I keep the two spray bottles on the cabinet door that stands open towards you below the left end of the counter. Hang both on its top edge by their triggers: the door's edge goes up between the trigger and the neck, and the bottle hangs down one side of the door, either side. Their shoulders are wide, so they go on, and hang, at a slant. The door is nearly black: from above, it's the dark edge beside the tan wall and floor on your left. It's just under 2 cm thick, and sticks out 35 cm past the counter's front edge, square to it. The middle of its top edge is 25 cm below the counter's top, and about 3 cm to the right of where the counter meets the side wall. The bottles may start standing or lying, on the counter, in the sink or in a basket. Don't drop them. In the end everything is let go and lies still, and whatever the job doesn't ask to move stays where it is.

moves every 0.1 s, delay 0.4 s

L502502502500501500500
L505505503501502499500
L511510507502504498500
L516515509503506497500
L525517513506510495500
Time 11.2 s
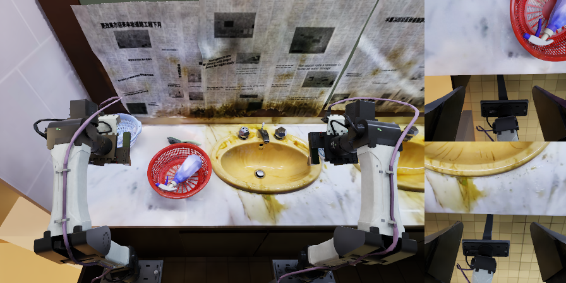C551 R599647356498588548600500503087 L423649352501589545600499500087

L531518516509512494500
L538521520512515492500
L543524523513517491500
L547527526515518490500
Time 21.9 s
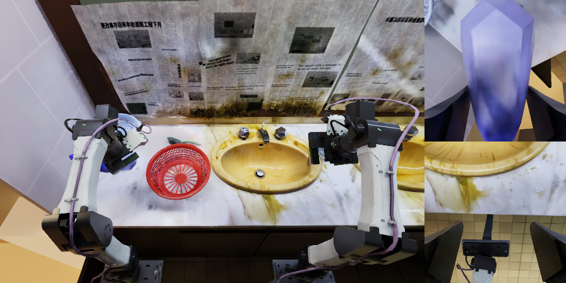C551 R599647356498588548600500503087 L411661359484594530562533429070

L452530467467507521490
L454529471468508521490
L460528476470508521490
L465526479471507520490
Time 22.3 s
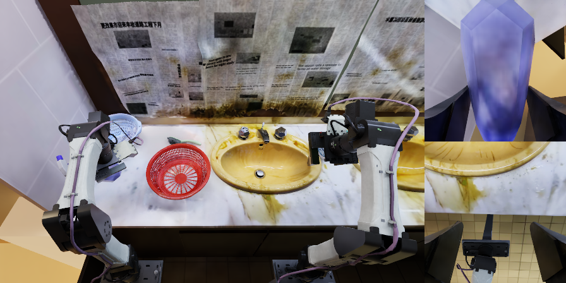C551 R599647356498588548600500503087 L398667352470595513555528421070

L472524481474506519490
L476523481477506517490
L482518482482505514490
L486513483486505512490
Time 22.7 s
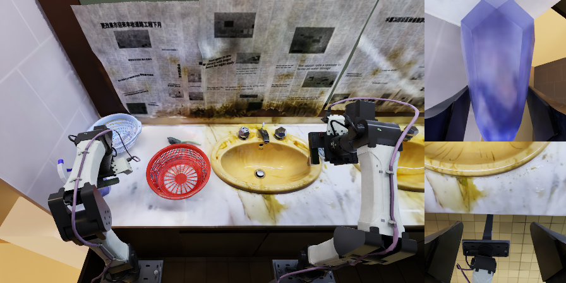C551 R599647356498588548600500503087 L387680347458590489548511413070

L489505484489504510490
L490500484490504509490
L492495484489503508490
L493492483489503507490
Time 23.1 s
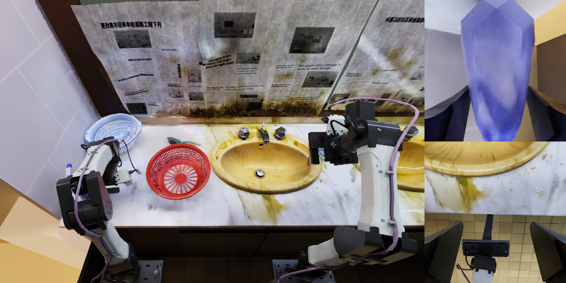C551 R599647356498588548600500503087 L383693346450583477545502411070

L493490481488503506490
L494489480488503506490
L494489480488503506490
L494488480488503506490
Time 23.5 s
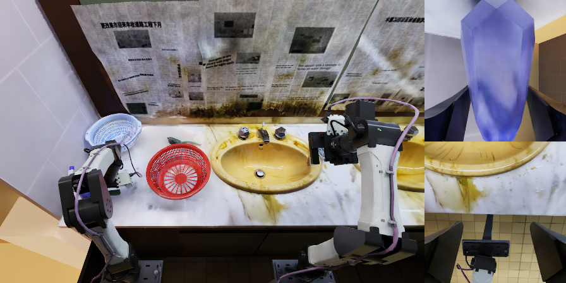C551 R599647356498588548600500503087 L382696346447582478544504410070

L495488481489503506490
L496488484491502505490
L497489487493501503490
L499490491496501502490
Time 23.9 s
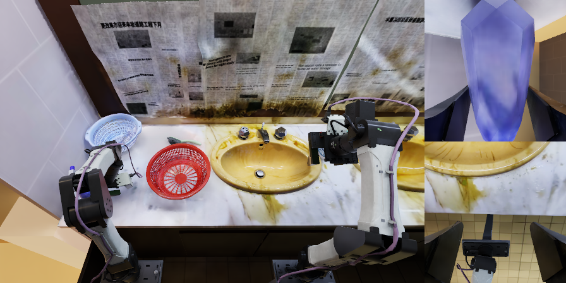C551 R599647356498588548600500503087 L381697346446581478544504410070

L500492494
L500494497
L500496498
hold
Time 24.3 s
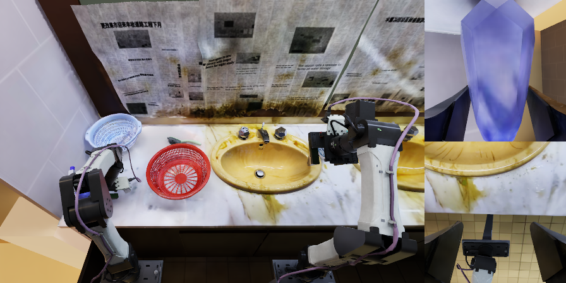C551 R599647356498588548600500503087 L380696343443577472542498409070

hold
hold
hold
L500504501
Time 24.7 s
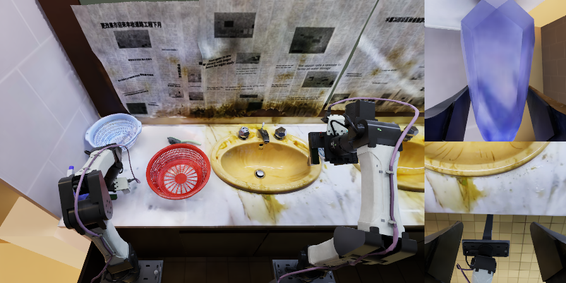C551 R599647356498588548600500503087 L380694342442576471541497409070

L500507501
L500508501
L500509503
L499510505
L499510506
L499512506
L499513506
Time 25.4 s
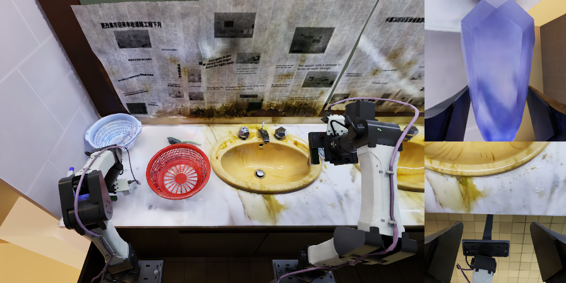C551 R599647356498588548600500503087 L380694341442576470541495409070

L499512507
L499513507
L499515507
L499515507
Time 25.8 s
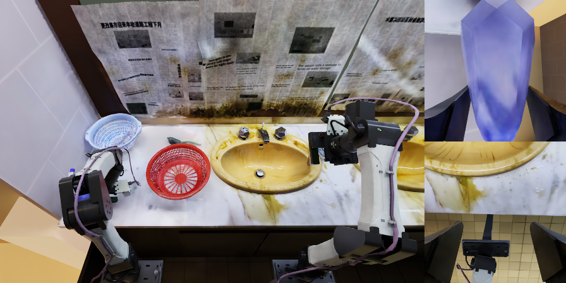C551 R599647356498588548600500503087 L381696340442576470541495409070

L499516507
L499517507
L499517507
L499518507
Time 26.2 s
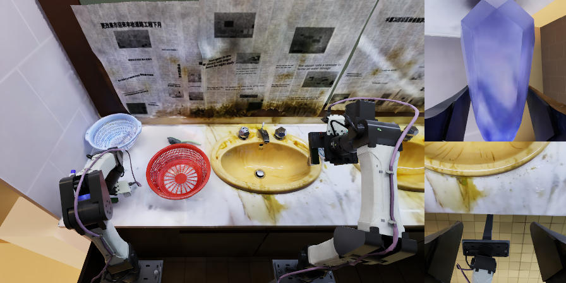C551 R599647356498588548600500503087 L381698340442576471541496409070

L499519507
L499520507
L499518506
L499518506
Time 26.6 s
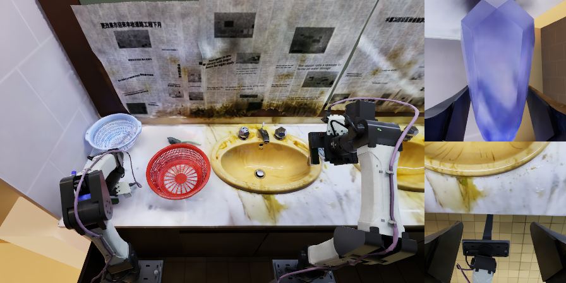C551 R599647356498588548600500503087 L381699340442576471541497409070

L500517506
L500517506
L500517506
L500517506
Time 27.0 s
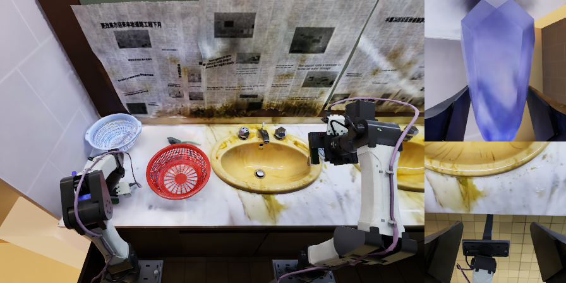C551 R599647356498588548600500503087 L380700340441576472541499409070

L501517505
L504517505501499495490
L500500500500500500490
L500500500
hold
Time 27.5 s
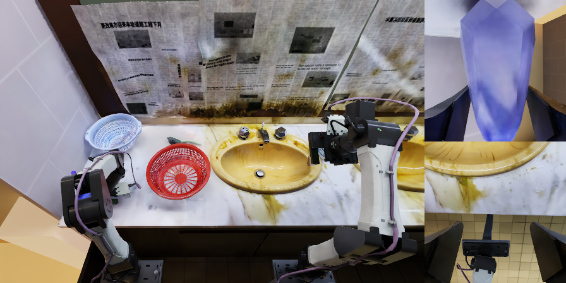C551 R599647356498588548600500503087 L379700340438573471541498409070

hold
L500501500500500500517
L501501500500500500517
L501501500500500500516
hold
